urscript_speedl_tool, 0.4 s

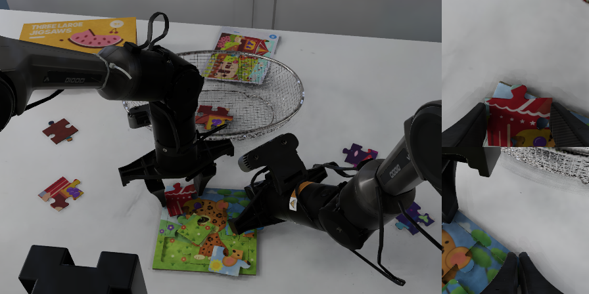R 51 600 454, -45 64 62, 80 -1 60, 3. L -62 598 454, -1 100 0, 94 1 34, 52. Camera 616, 0 74 67, 100 0 0

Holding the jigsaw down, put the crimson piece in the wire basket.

speedl(in_tool([0.000, 0.001, 0.000, -0.01, 0.01, -0.01]), a=5) # right
rq_move(249) # right
speedl(in_tool([0.000, 0.000, 0.000, 0.00, 0.00, 0.00]), a=5) # left
rq_move(140) # left
